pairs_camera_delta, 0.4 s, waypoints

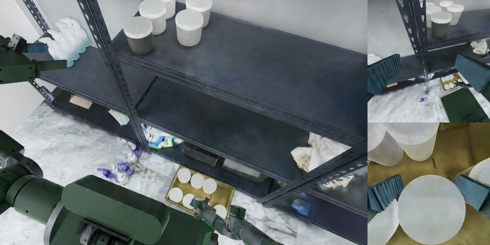R 144 528 1405, 23 11 97, 85 47 -25, 86. L -364 -183 587, 53 -28 80, 77 56 -31, 86. Camera 1578, 0 -49 -87

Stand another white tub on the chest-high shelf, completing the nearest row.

R: position x=-1 y=+5 z=-2 rotation rx=-0.3 ry=+0.3 rz=-0.2 grip=-6 | L: position x=+0 y=+0 z=+0 rotation rx=+0.0 ry=+0.0 rz=-0.1
